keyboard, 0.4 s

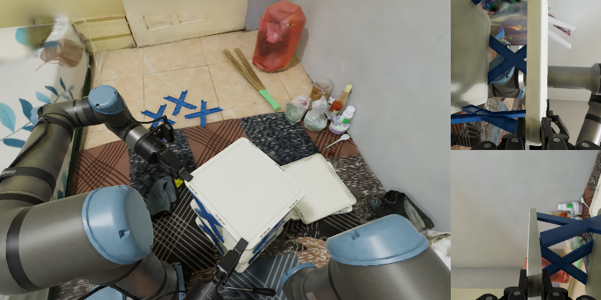R 41 600 145, 61 0 80, 0 100 0, 15. L -109 598 328, 79 17 -59, 14 -98 -10, 18. Camera 943, 0 81 58, 100 0 0

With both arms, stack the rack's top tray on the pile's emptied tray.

R> r26 x15 L> r25 x18
